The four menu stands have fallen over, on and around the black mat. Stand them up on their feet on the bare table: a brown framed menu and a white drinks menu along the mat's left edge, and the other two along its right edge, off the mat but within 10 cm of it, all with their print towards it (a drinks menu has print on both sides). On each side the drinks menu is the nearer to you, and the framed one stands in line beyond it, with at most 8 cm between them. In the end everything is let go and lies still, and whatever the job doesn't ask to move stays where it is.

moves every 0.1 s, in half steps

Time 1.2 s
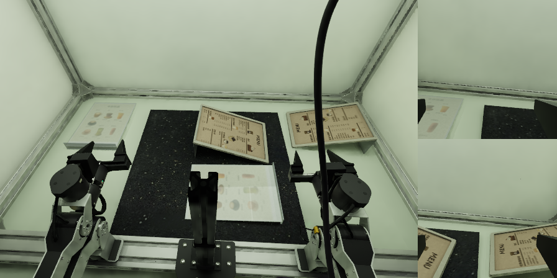C548 R576624350504509600600491497088 L425622357498503600600493502088

R496506500490498503494 L490504505491496493500
R490512499478498503495 L483510511483492485500
R478524497456494507485 L463516522468480472488
R470532496441492510488 L450524533455472463488
R466538494427494511479 L435530544445464457484
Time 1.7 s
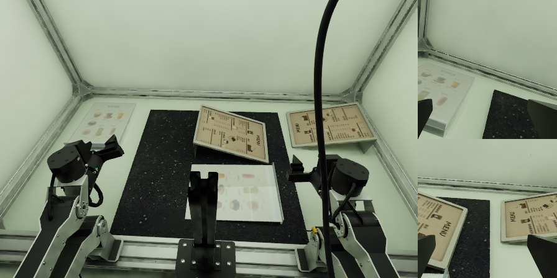C548 R572629349500539592600498502069 L418624362488526596594473520074

R461544492418494509484 L427538551441462452490
R457548493414496506477 L425542555439460452485
R459552493412498502484 L422542557439456454489
R457554491410500496484 L420544561439454456484
R457554489407504494491 L418544565439454458489
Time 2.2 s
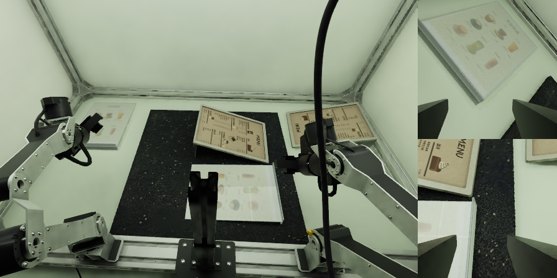C548 R563638345496587549600505500038 L400633374479575563562460568049

R465552488413504490495 L414546570441452460483
R471550490417506487500 L409546574443452462488
R480542495437506488500 L410550570446454467494
R490534501455502489500 L416552566450456471500
R496520498476500494500 L433552552454464477500
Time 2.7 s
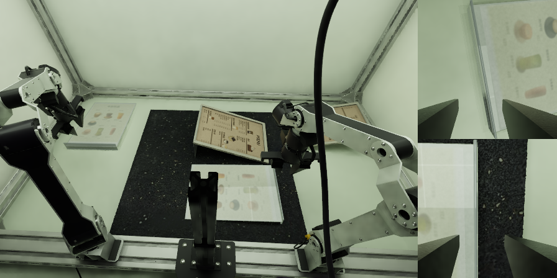C548 R559646344504600502600496494036 L382643387491598516519486597035

R496512500490500499500 L446550540459468479500
R496504498 L469540524469478484500
L483532513477486489500
L496518504488492495500
L496506504
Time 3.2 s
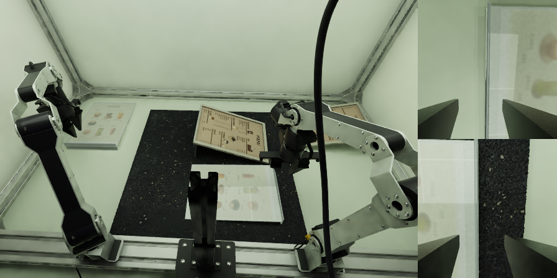C548 R559646344505600500600495494036 L377651391501600494504506600035

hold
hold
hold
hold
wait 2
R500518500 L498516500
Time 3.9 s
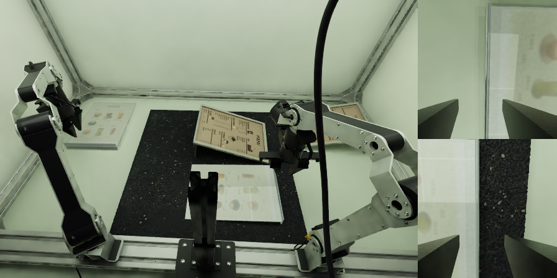C548 R558647344505600500600495495036 L377651392501600494504506600035

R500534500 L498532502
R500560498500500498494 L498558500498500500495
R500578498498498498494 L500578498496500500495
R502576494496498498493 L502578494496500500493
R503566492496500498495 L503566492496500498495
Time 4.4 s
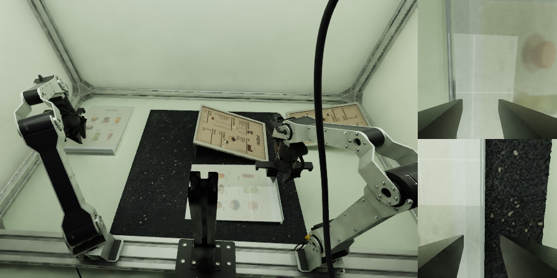C548 R558660344504600500600496494028 L376664392500600495503505600028

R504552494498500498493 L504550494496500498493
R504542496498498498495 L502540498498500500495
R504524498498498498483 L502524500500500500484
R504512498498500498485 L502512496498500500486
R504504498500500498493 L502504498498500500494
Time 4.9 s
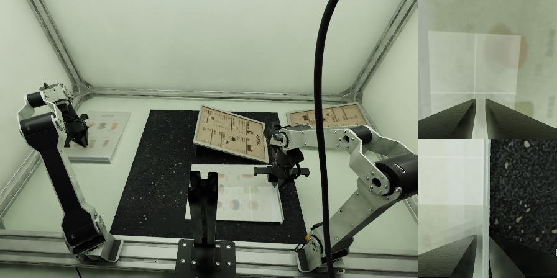C548 R558667344504600499600496495009 L376670392500600494503506600007

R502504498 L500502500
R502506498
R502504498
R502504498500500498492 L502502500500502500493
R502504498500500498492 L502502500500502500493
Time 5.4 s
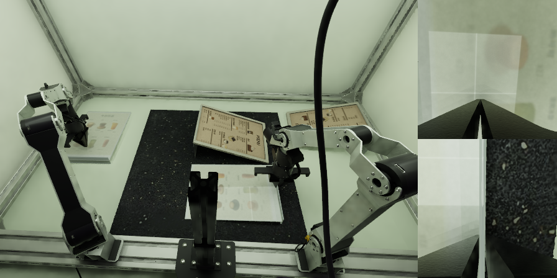C548 R558666344505600500600495495003 L376670392500600494503506600000

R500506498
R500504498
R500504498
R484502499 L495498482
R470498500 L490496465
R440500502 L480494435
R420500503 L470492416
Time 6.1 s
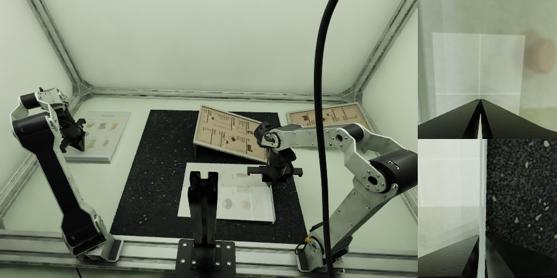C548 R551666344506600500600494492004 L374670384500600493505507600000

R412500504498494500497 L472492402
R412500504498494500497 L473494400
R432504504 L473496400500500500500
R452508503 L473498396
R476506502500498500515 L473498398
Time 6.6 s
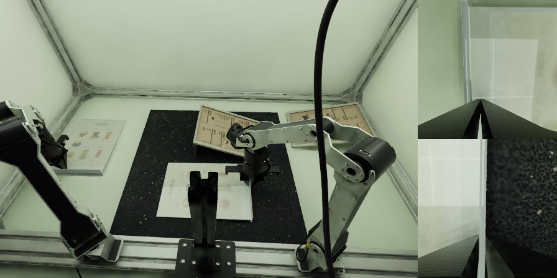C548 R535666346505600500600495494004 L368670364500600494506506600000

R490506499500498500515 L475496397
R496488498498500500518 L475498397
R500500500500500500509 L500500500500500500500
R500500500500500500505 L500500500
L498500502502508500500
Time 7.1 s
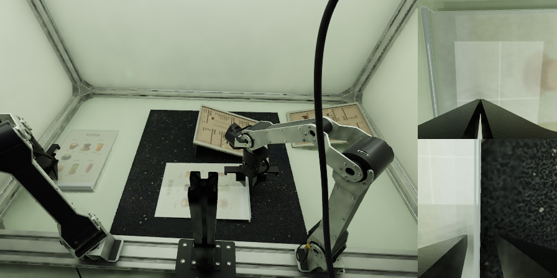C548 R535666345506600499600494495024 L364670351499600494507506600000

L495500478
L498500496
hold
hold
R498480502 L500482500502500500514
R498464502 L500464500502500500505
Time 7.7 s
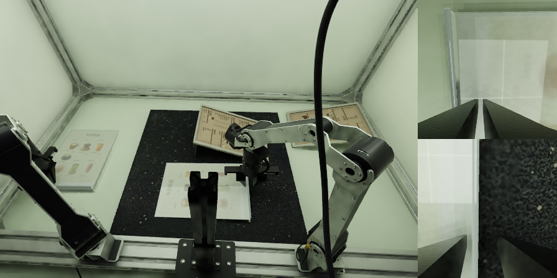C548 R535665345507600498600493495024 L365668349501600493506507600005

R494454504506506506508 L501460492502498502508
R492452507513512511507 L503462488502496502506
R529456518519528517509 L508480475502492500517
R568462532526544522506 L512496471502492500513
R609468541528554522508 L509520477502494500507
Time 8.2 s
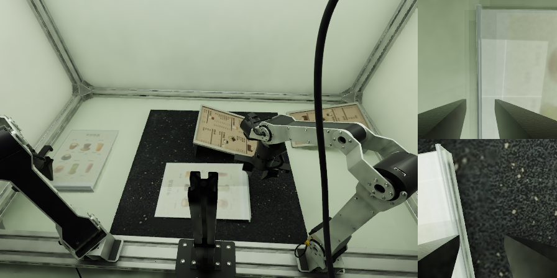C548 R542657349497599510596506473037 L366663345500600494504506600023

R625470542529554518505 L505534492
R633476539531554516507 L502536496
R635482535531554516505 L504536496
R638484531533556514508 L502522498500498498484
R638484531535556512506 L504510498500498498484
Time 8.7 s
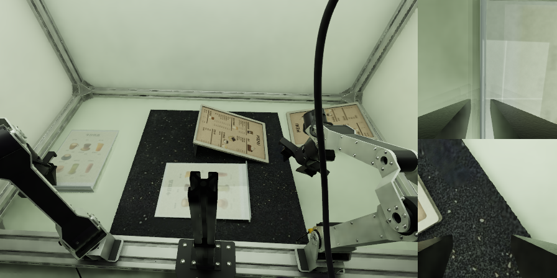C548 R574654359493593537572530438047 L366670344499600494503506600011

R638482531537552512508 L500504500500498498485
R638482533539548512506 L500502502500498500493
R638478533539546510508 L493498488
R638478531539542510505 L486496477
R636480525539538510500 L471496454500500500500
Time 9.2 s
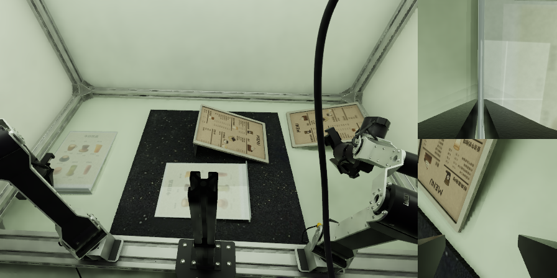C548 R606647369504573568543560433058 L365670341500600494503506600003

R638482521537536510500 L462496438500502500497
R637486515537530510500 L460496432
R639490513539526508500 L460496434502500500497
R615504511539520508500 L469498452
R585518509535512508500 L478502465
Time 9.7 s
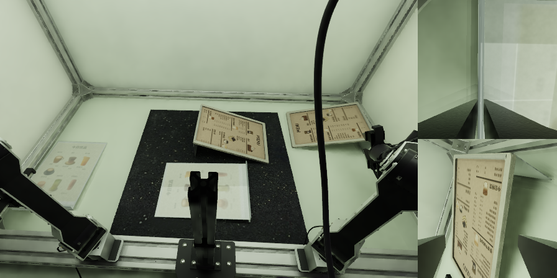C548 R636641374517544588527584453058 L357670326501600494505506600003

R542528505522504507500 L489502487
R514532501512498507500 L494502496
R500522500506498506500 L496500500
R502510498 L496500500
L496500500
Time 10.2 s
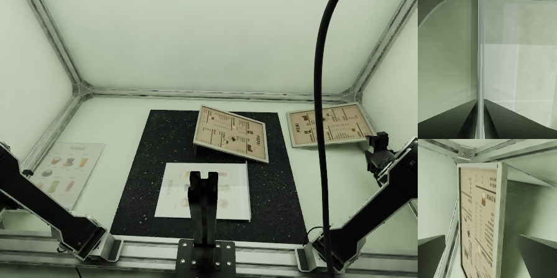C548 R639645375515536592524589461058 L356670325500600494505506600003

L496500500
L496500502
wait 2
R504504504504500498500 L498500502500500502515
R505510508508500497500 L498500502500500500515
R505524514512500499500 L504484500500500498517
R503534520514500501500 L506470500498500498508
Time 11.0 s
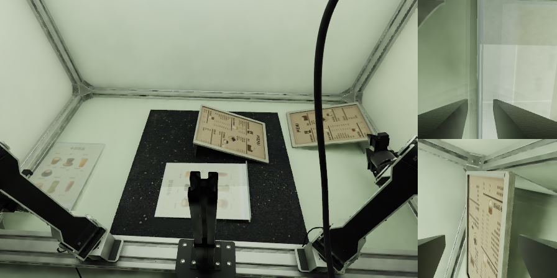C548 R641644377517527595527591469058 L356669325501600494505506600022

R504544528514500501500 L500460502498500500510
R502550534516498501500 L496456502500502502507
R505548548512498501500 L498472502
R510544561506500502500 L500486502
R510528565 L502496500
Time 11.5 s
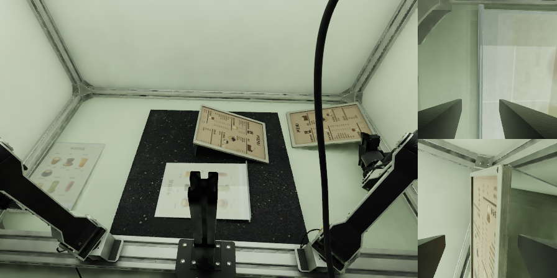C548 R643651387517516597527594480058 L355663326500600495505505600030

R508516564
R508508556
R505506550
R504502532500498500484
R503496516502496500484
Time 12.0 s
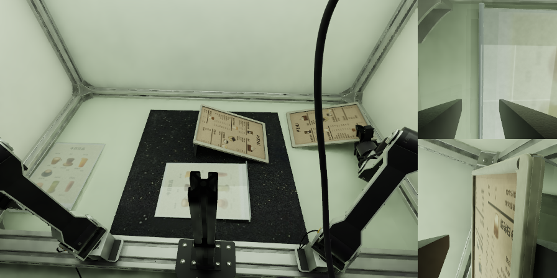C548 R645652398516515597528594481048 L355662326500600495505505600030

R503494508504494500473
R502490506504494500480
R505482508506494498473
R507472510508496495482
R507474510508496495483
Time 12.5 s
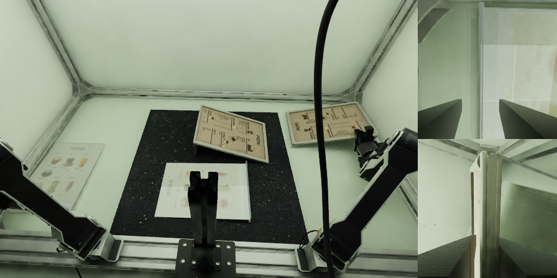C548 R645653399512515598527595482010 L355662326500600495505505600030

R505478508506498498490
R504458506506498498491
R504436504506500498491
R504418504506500496491
R506408504508500493491
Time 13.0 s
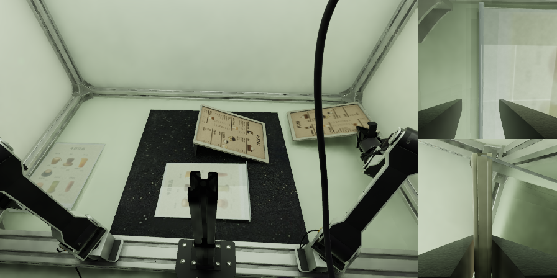C548 R645648399511517598524595481009 L355662326500600495506505600030

R506424506509500491492
R507434508511500489492
R507446508511500489492
R507452508511500489492
R507454508511500489492
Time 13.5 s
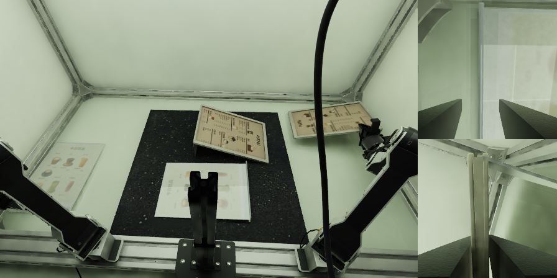C548 R645645399511517598524595480009 L355662326500600495506505600030

R505454508511498489492
R504460506509498491491
R502472504506500496491
R500488502
hold
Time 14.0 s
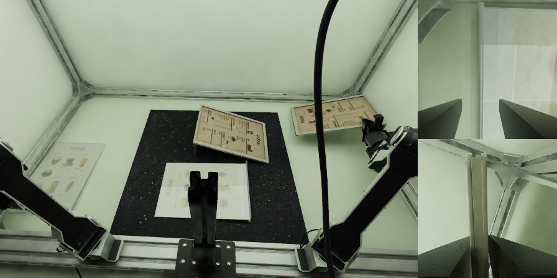C548 R645640399512513599528595485009 L355662326500600495506505600030

hold
hold
R488486501 L516494507
R476472502502504504491 L533488514504500500500
R434460504505504508491 L566474530510504501500
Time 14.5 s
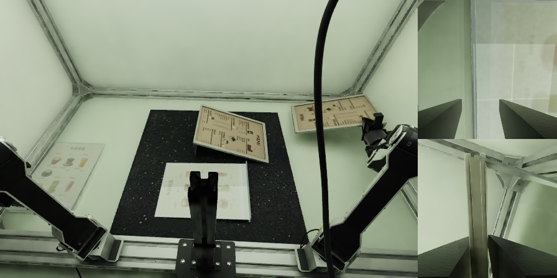C548 R645638399514513598526595484010 L358661327500600495506505600030

R398454509507500510491 L591464542514504501500
R364460511507496510491 L610454555518510503505
R354466509507496510491 L616450559520512505505
R354472505505494510491 L620450558522514505505
R354476503507492510491 L620450558526516502500
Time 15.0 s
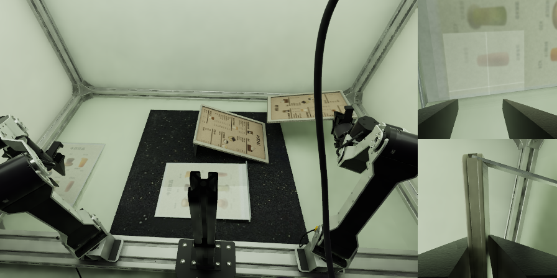C548 R614632401514512598515598486010 L386650342498599511514489598036

R354474503509494509491 L622450556530518500500
R356472503509494509491 L624450554532518500500
R354470503509492511491 L626450550536520498506
R354466501509490511491 L626450550538522496506
R354464501509490511491 L625450548540522491506
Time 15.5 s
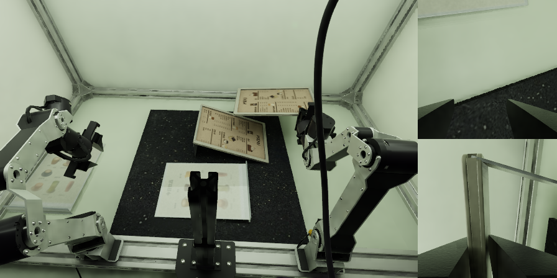C548 R581628402511509599505599490010 L417638356504592538527462589043

R356464501509492513491 L627450548539524489500
R356466499511492513491 L625448546539524489500
R354464500511490515491 L625446544539522489500
R352468498509490515491 L625444540537520490505
R354474498509490515491 L627446538537518488505
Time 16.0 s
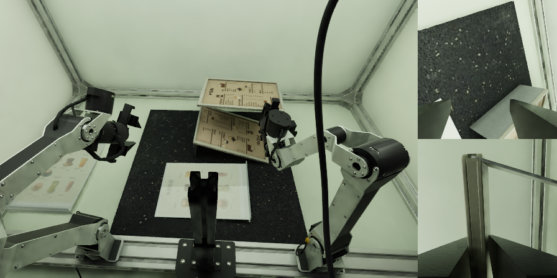C548 R548621402507504600493600496010 L447625368520573565535432565049

R362480497507492516491 L627444536537516486500
R367484497507494514491 L626446534537514486500
R398486497505496510491 L626452534537508484500
R424490499505496510491 L628454534537504480500
R462496500 L617470540533500480500
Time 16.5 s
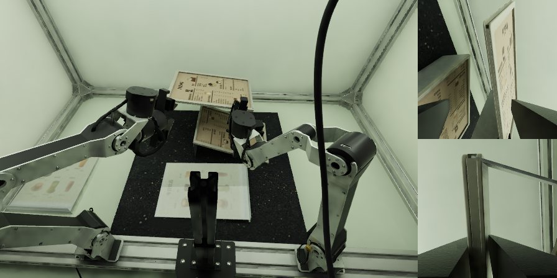C548 R524618400502501600485599499010 L475611377532545583527411537050

R490498503 L603484549531496480500
R502496502 L567506546519494487500
R502492502 L539522538510496493500
R502492502 L514518523
R500494502 L503510510
